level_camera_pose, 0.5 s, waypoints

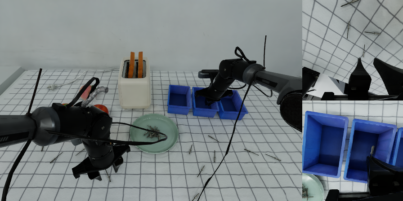R 253 469 513, -3 95 31, 100 1 7, 1. L -117 463 205, -1 100 -2, 85 2 53, 38. Camera 513, 1 67 74, 100 -2 0
R563617378497595531600501507001 L471616301499600498585502553038

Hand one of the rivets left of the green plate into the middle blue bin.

R563615380497594534600500508000 L470616301499600498585502553038
